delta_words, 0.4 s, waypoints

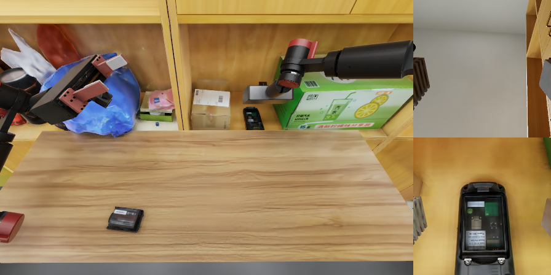R 196 487 593, 0 75 66, 100 -1 1, 70. L -170 193 310, 87 -44 -21, 20 -7 98, 70. Base. Head 0 50. Camera 559, 0 77 64, 100 0 0

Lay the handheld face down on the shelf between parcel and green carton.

done
